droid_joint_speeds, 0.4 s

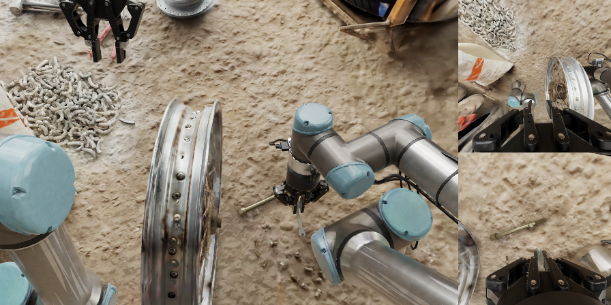R joints 105 -126 149 -99 -85 -161, 100 -227 71, -26 2 -97, -8 -100 0, 14. L joints -113 -106 -47 -151 86 -186, 311 122 481, -54 14 -83, -26 -97 1, 36. Camera -197 7 1051, 44 -9 -90, -19 -98 0

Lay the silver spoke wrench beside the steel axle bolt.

[0.02, 0.15, 0.18, -0.33, 0.01, 0.03, 1.00, 0.00, 0.00, 0.00, 0.00, 0.00, 0.00, 0.59]
